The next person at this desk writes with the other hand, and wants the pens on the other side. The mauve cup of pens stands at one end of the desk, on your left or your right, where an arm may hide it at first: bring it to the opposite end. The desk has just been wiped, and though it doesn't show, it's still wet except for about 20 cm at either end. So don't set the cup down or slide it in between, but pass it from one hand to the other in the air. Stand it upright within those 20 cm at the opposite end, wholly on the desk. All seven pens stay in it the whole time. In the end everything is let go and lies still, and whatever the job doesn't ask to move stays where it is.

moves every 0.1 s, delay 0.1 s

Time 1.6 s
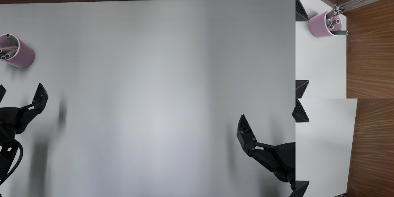C579 R559627268491559580599496514108e589610148 L401649293495546589600503504108e408610153

L472514517504494500500
L474513518506493500500
L476512517506493500500
L482511514504494499500
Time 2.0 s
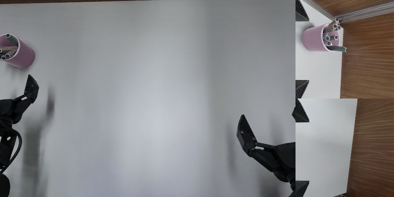C579 R559627268491559580599496514108e589610148 L389654300486539591599503514108e411613159

L485507512504495500500
L491505508503497500500
L493506506503496500500
L493503508504495500500
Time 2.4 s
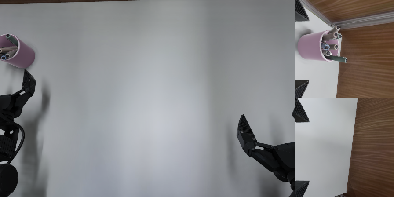C579 R559627268491559580599496514108e589610148 L383657304480534592598502521108e414616163

L496504507504496499500
L496503506503497500500
L496504505502496500500
L496502505503496500500
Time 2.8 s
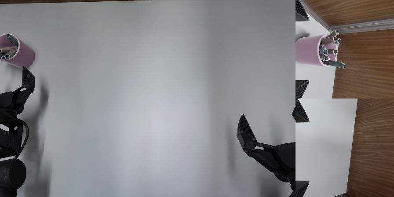C579 R559627268491559580599496514108e589610148 L380658306474529592596501527108e417617167

L497502505503497500500e499500507
L497503504502497500500e496499506
L499501503
L500500502
